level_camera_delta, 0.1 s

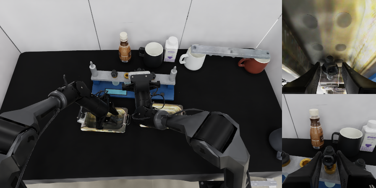R 4 635 454, -9 22 97, 100 0 10, 27. L -98 732 297, 52 85 -9, 10 4 99, 38. Camera 755, 1 87 49, 100 -2 0

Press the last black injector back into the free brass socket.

R504538496493500497473 L501503498498500500497
